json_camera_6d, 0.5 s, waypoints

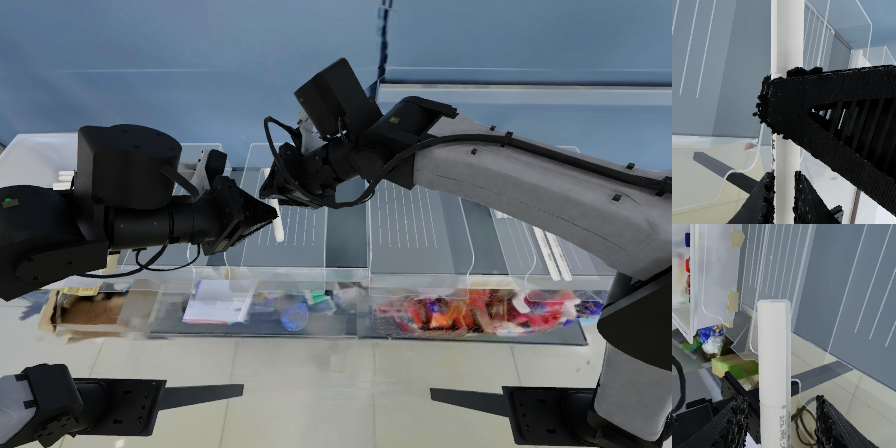R -102 -47 454, -76 26 60, 65 24 72, 35. L -104 -14 425, 66 -7 75, 62 -51 -59, 12. Camera 560, -1 -49 -87
{"right": {"position": [-0.102, -0.047, 0.454], "rotation": [-0.043, -0.936, 0.350, 0.650, 0.240, 0.721], "gripper": 0.035}, "left": {"position": [-0.104, -0.014, 0.425], "rotation": [-0.427, -0.855, 0.295, 0.621, -0.514, -0.591], "gripper": 0.012}}

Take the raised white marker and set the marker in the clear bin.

{"right": {"position": [-0.101, -0.048, 0.452], "rotation": [-0.042, -0.936, 0.349, 0.649, 0.240, 0.722], "gripper": 0.005}, "left": {"position": [-0.103, -0.013, 0.424], "rotation": [-0.427, -0.854, 0.297, 0.620, -0.516, -0.591], "gripper": 0.005}}
